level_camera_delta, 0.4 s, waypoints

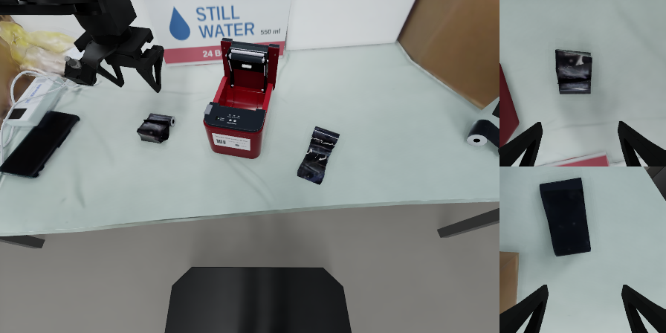R 485 303 314, -4 100 -3, -72 -5 -69, 75. L -217 290 353, 0 100 0, -98 0 20, 75. Base. Camera 408, 0 87 50, 100 0 0

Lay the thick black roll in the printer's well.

R513502498502494498501 L498492500500500500501 B500500500
